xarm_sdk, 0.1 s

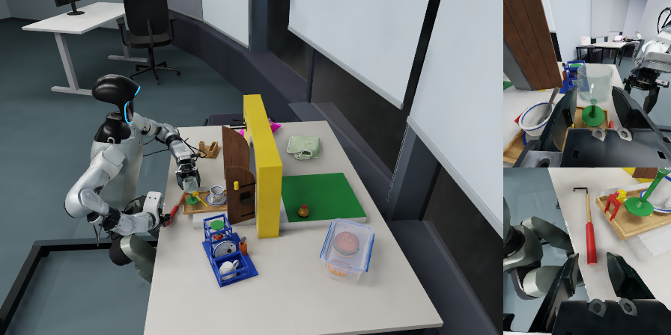R 135 -138 49, 28 78 -56, 95 -32 2, 37. L 232 -81 129, 20 -98 -6, -98 -20 -1, 47. Camera 367 -1108 909, 6 82 -57, 100 -8 0
right.set_servo_cartesian([135.5, -137.8, 48.8, 178.2, -55.9, 72.6])
right.set_gripper_position(379)
left.set_servo_cartesian([231.8, -81.3, 128.6, -167.3, -86.3, -90.9])
left.set_gripper_position(480)

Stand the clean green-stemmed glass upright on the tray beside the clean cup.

right.set_servo_cartesian([135.6, -137.8, 48.9, 178.2, -55.9, 72.6])
right.set_gripper_position(386)
left.set_servo_cartesian([232.4, -80.9, 114.4, -160.8, -85.6, -97.2])
left.set_gripper_position(30)
